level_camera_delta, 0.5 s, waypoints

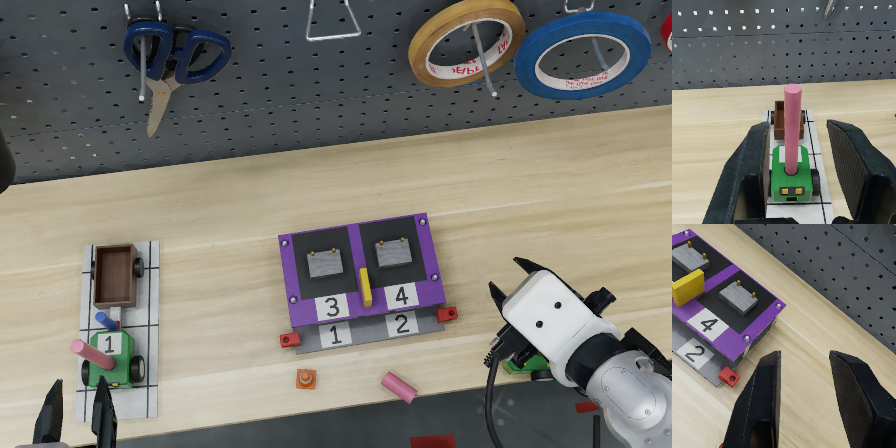R 158 651 187, -44 51 74, 68 -34 64, 27. L -225 661 88, -9 18 98, 100 0 9, 33. Camera 787, 0 94 35, 100 0 0

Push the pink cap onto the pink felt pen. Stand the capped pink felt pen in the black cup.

R427595413454485508501 L500500500500500500499
